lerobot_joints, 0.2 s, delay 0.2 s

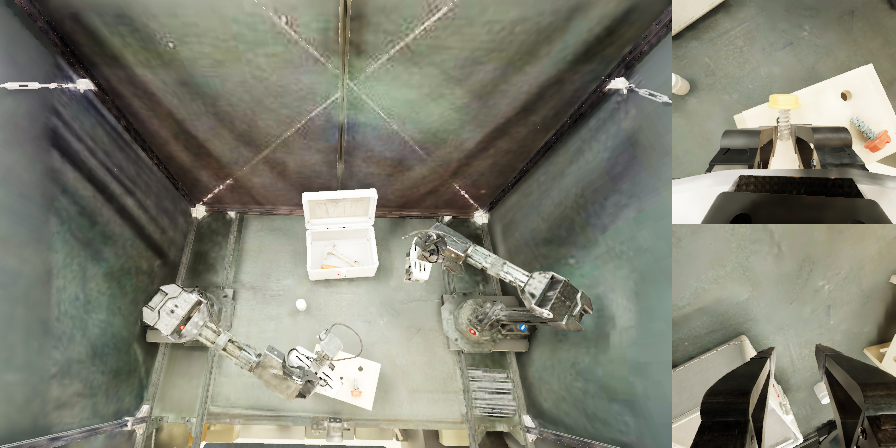R joints -41 -15 30 19 79 147, 116 -224 181, -28 16 -95, -93 19 31, 32. L joints -29 14 -1 26 69 -91, -145 28 171, 30 -33 -90, -60 -79 9, 11. Camera -175 8 1137, 44 0 -90, 2 -100 1
{"right_j1.pos": -41.4, "right_j2.pos": -15.3, "right_j3.pos": 30.2, "right_j4.pos": 19.3, "right_j5.pos": 78.7, "right_j6.pos": 146.9, "right_grip.pos": 58, "left_j1.pos": -29.0, "left_j2.pos": 13.9, "left_j3.pos": -0.8, "left_j4.pos": 26.4, "left_j5.pos": 68.9, "left_j6.pos": -91.2, "left_grip.pos": 19}

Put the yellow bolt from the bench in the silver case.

{"right_j1.pos": -41.4, "right_j2.pos": -15.3, "right_j3.pos": 30.2, "right_j4.pos": 19.3, "right_j5.pos": 78.7, "right_j6.pos": 146.9, "right_grip.pos": 60, "left_j1.pos": -22.1, "left_j2.pos": 9.1, "left_j3.pos": 5.3, "left_j4.pos": 26.3, "left_j5.pos": 66.4, "left_j6.pos": -88.8, "left_grip.pos": 0}
